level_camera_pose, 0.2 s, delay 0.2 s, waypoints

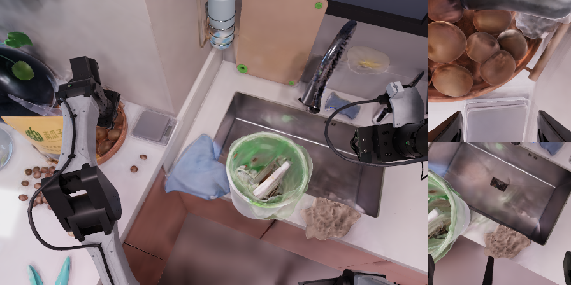R 325 526 265, -4 89 45, 99 -2 12, 98. L -329 717 463, -13 91 38, 18 -36 92, 56. Camera 842, -2 89 45, 100 2 0
R581632316496589545599498512098 L418679366487591538518464592056

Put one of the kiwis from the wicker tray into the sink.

L416689370487591539519464591052
